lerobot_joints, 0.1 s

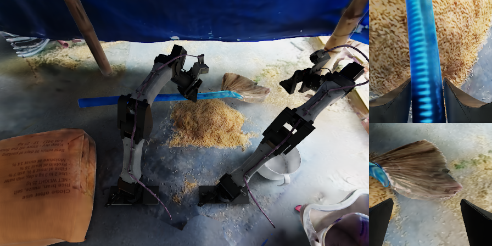R joints -52 123 127 -59 -69 -52, 413 -475 278, 86 42 -28, 43 -90 -1, 87. L joints -22 120 117 -62 37 32, 397 -67 181, 8 -68 -73, -90 -36 24, 38. Camera -174 -16 867, 53 -1 -85, -1 -100 1
{"right_j1.pos": -52.0, "right_j2.pos": 123.2, "right_j3.pos": 127.2, "right_j4.pos": -58.8, "right_j5.pos": -69.4, "right_j6.pos": -52.3, "right_grip.pos": 100, "left_j1.pos": -22.5, "left_j2.pos": 120.3, "left_j3.pos": 116.6, "left_j4.pos": -62.1, "left_j5.pos": 36.6, "left_j6.pos": 32.2, "left_grip.pos": 44}

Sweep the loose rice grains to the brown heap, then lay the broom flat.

{"right_j1.pos": -52.0, "right_j2.pos": 123.2, "right_j3.pos": 127.2, "right_j4.pos": -58.8, "right_j5.pos": -69.4, "right_j6.pos": -52.3, "right_grip.pos": 100, "left_j1.pos": -23.6, "left_j2.pos": 115.0, "left_j3.pos": 112.2, "left_j4.pos": -66.2, "left_j5.pos": 32.6, "left_j6.pos": 32.7, "left_grip.pos": 0}
